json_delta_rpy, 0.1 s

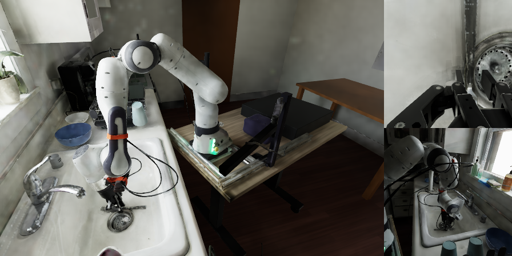R 481 3 -173, -22 12 -97, 47 88 0, 30. Camera 541 676 605, -48 -71 -51, -83 56 0

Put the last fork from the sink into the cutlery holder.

{}
